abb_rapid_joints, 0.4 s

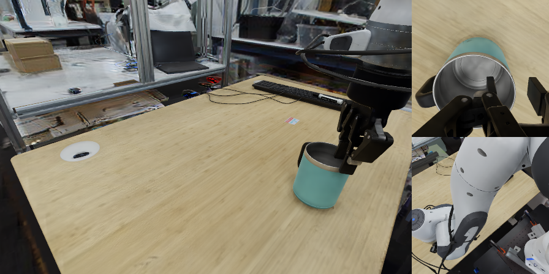R joints 9 19 32 -138 -28 153 33, 353 343 129, 1 -2 -100, -51 86 -2, 37. Camera 314 746 360, 59 -62 -52, -71 -70 3
MoveAbsJ [9.3,19.2,32.3,-137.6,-27.7,152.8,32.6], vmax, fine, tool0;
g_MoveTo 36.6;

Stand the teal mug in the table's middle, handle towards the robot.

MoveAbsJ [11.4,25.5,29.2,-134.1,-31.3,154.8,32.3], vmax, fine, tool0;
g_MoveTo 36.3;
